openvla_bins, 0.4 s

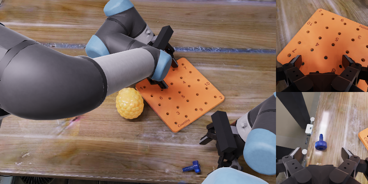R 182 175 860, -46 54 71, -12 -83 55, 85. L 103 -51 1047, 56 64 52, -41 76 -50, 85. Camera 881, 0 -55 -84

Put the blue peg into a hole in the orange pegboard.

120 139 141 128 128 128 204 128 130 130 128 128 128 255
